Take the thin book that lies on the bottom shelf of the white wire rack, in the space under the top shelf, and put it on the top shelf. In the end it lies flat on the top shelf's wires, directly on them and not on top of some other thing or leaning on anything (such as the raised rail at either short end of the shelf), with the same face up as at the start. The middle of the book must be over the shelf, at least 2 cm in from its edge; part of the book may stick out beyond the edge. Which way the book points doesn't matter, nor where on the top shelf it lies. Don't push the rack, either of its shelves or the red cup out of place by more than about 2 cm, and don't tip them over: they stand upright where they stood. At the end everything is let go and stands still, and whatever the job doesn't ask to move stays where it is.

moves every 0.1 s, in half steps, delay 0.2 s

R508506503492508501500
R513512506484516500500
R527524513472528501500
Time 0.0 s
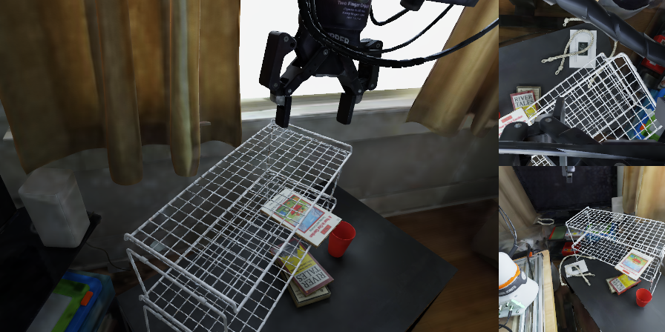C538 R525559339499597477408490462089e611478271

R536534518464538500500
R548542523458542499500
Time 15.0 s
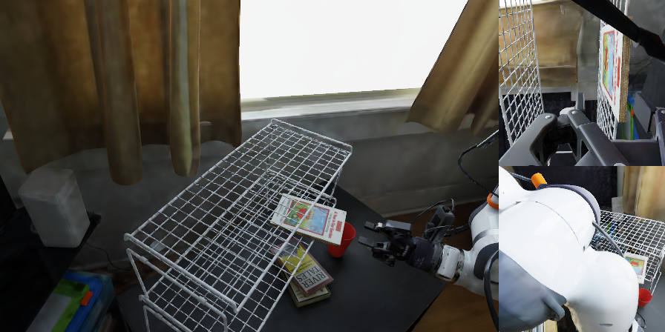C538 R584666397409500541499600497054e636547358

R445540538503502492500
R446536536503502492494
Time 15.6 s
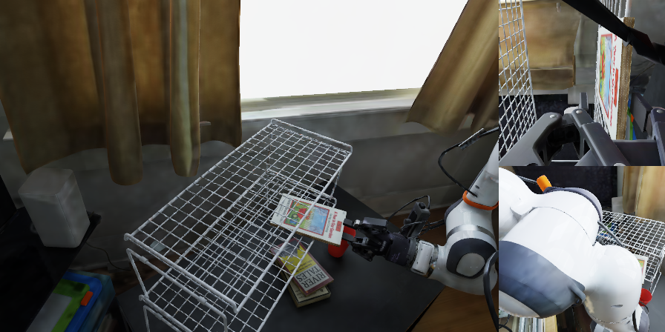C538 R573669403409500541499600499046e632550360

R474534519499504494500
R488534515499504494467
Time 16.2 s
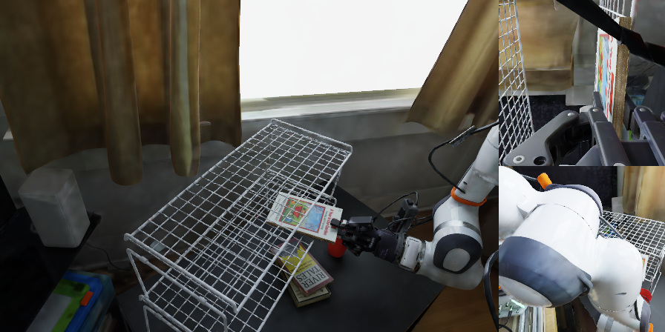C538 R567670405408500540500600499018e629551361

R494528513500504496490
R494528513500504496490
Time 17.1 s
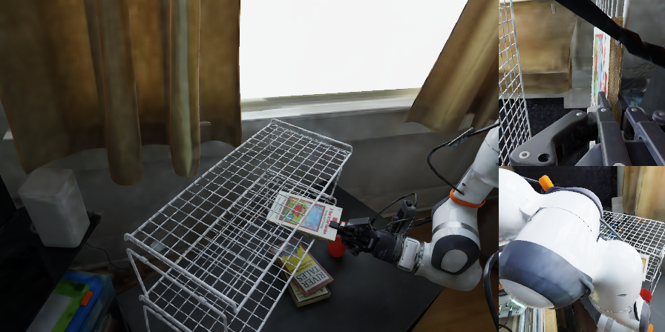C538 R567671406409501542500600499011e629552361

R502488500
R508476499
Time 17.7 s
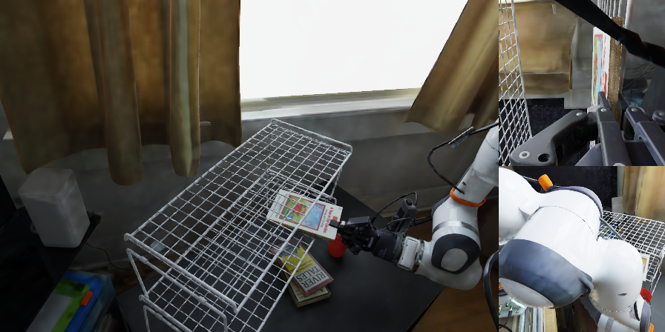C538 R568670407409501542501600499011e629551361

R513474487
R508480487
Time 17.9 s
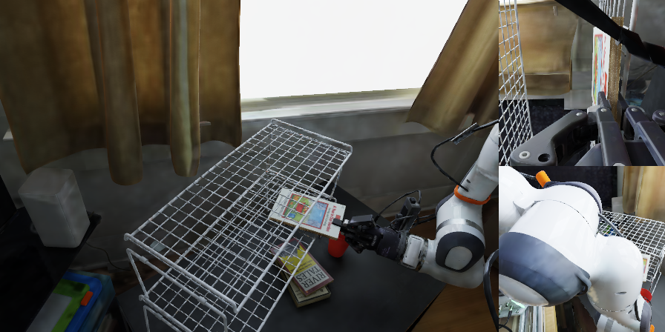C538 R569669407409502542502600499011e629549361

R506482487
R506484487
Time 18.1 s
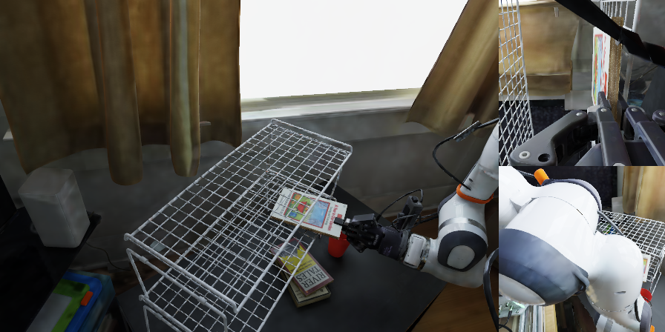C538 R570668407410502543502600499011e629548360

R507484489
R507484491
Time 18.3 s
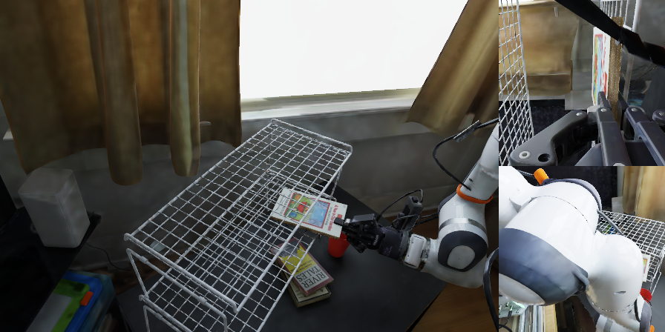C538 R570668406410502543502600499011e629548360

R507482491
R507482491
R507484491
R507484491
R507484491
R507484491
R507484491
R507484491
R505486491
R503490494
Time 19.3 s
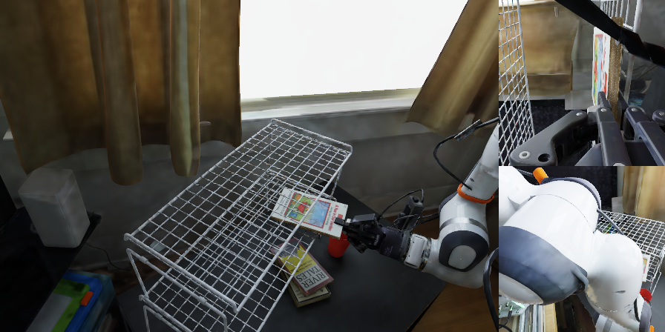C538 R570667406410502543502600499011e630547360

R501496494
R498498496
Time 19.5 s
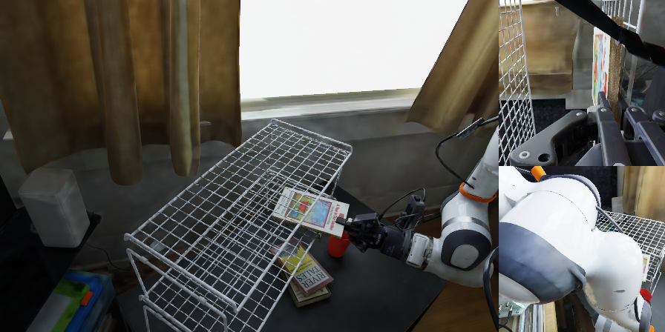C538 R571666406409502542502600499011e630546360

R498500496
R498500496
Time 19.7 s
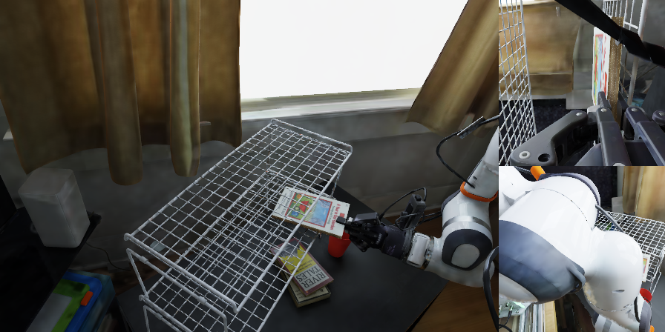C538 R571666406410502543502600499011e630545360

R498500496
hold
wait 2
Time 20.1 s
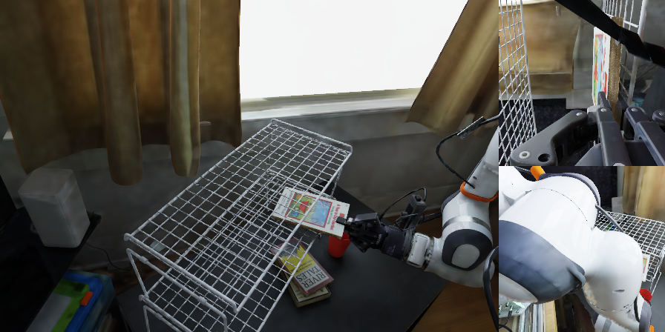C538 R571666405409502542502600498011e630545360

hold
hold
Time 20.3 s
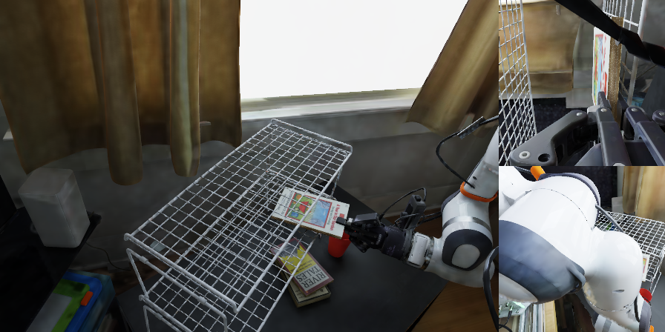C538 R571666405409502542502600499011e630545360

hold
R521490492
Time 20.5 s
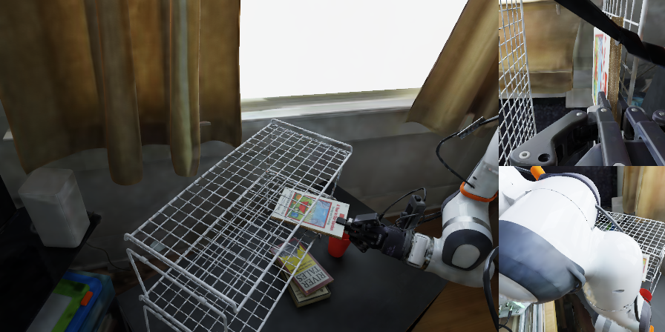C538 R571666405409502542502600499011e630545360

R542480485
R567468477
R581458473500502500490
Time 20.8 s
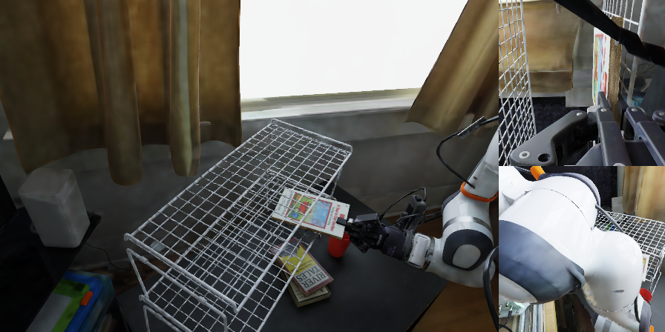C538 R571666404409503541503600499011e630545360

R584452471
R582450471
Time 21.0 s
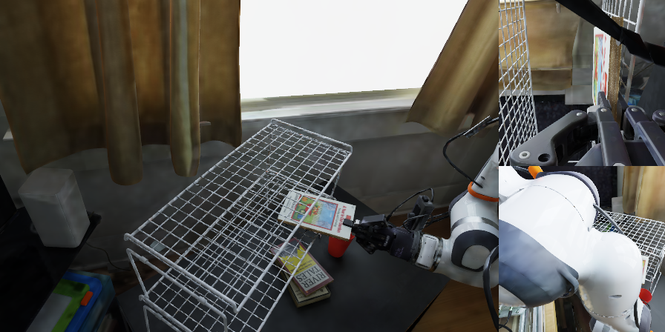C538 R576665402409503541503600499011e632543359

R578448470498500502490
R576450470
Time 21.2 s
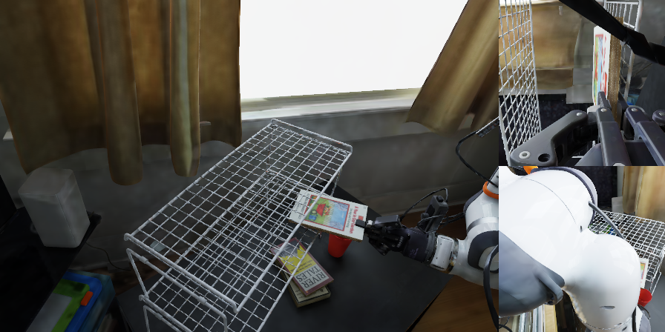C538 R583662400409504542504600499011e635540357

R576448470
R576444472
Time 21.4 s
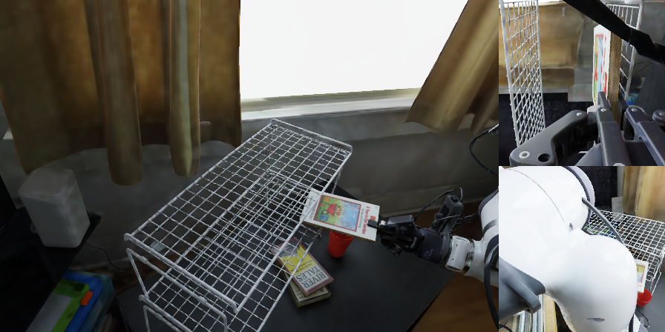C538 R590659397409504542505600499011e638538356

R575444474496500502490
R579422473
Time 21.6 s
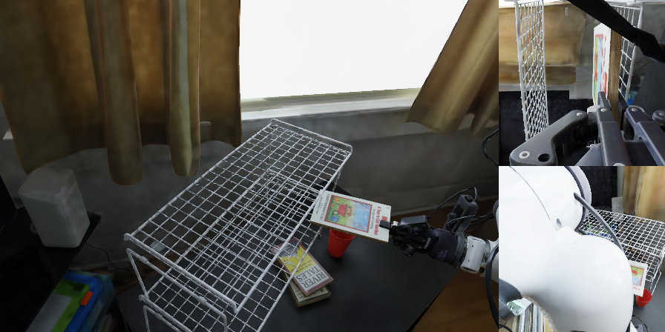C538 R596656395409505541505600500011e640535354

R583402473
R571376478
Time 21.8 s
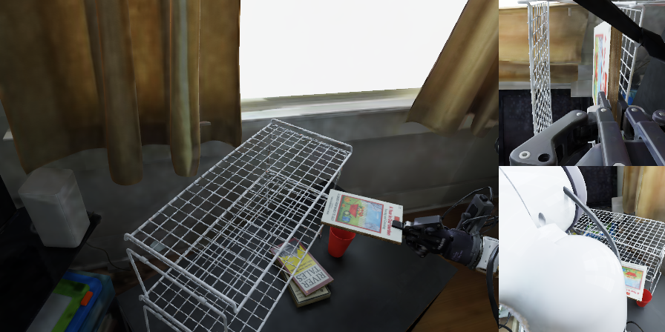C538 R602652392409505541505600500011e642532352

R558358484
R538338500
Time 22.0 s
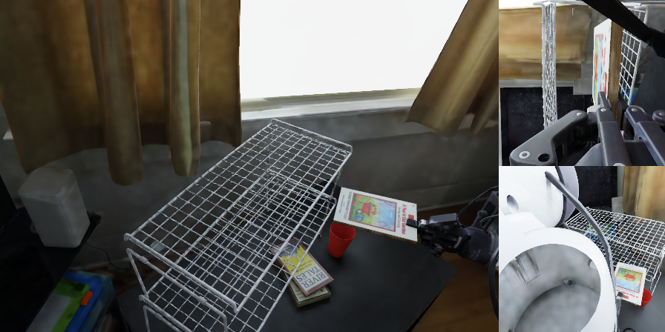C538 R608647389409505540505600499011e643527350

R500500500500500500490
R500500500
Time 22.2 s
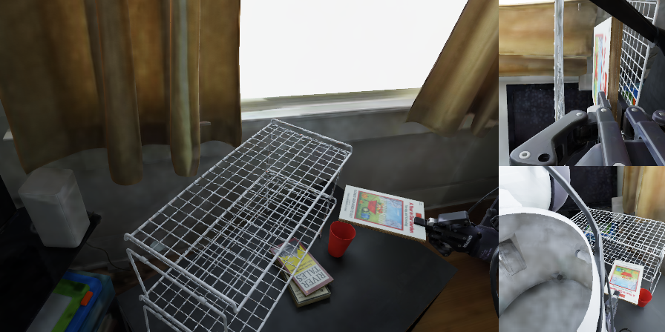C538 R607643386408504539504600498011e643524348

R502498504
R502498504
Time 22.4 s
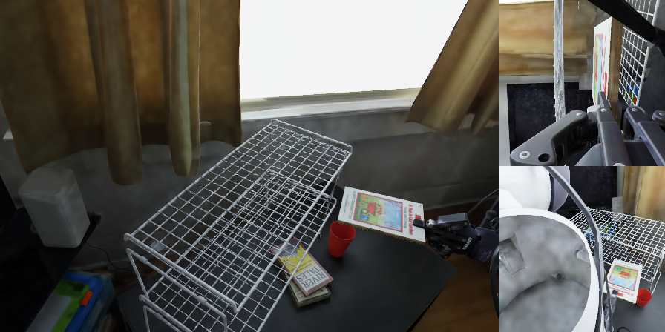C538 R607643385408504539504600498011e643524348

R502498504e474504513
R502496504e449512529
R501498506e425522540
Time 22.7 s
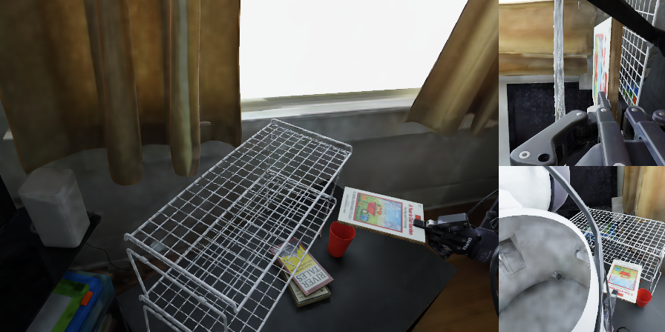C538 R607643385408504539504600498011e643524348

R497502512e408534548
R492510513e400546551
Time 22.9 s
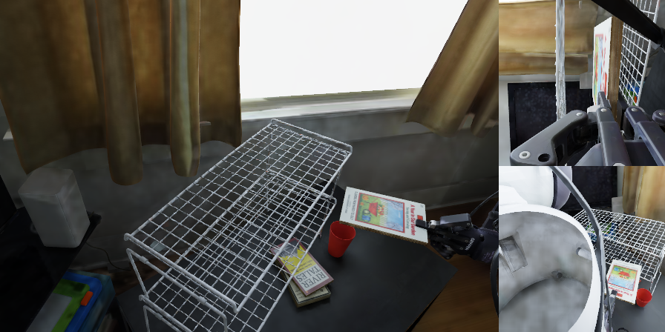C538 R608642384408504539504600498011e641524349

R491516511e398556551
R495520509
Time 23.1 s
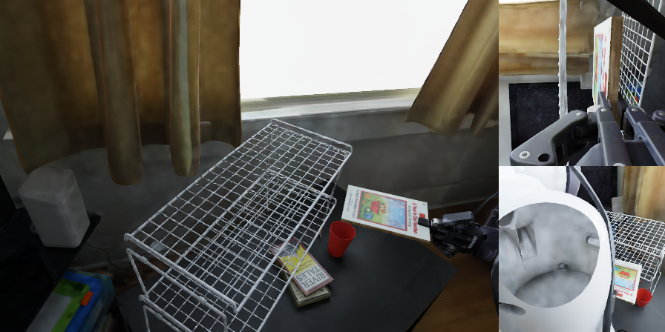C538 R608640384408504539504600498011e635525352

R497520510
R503518510
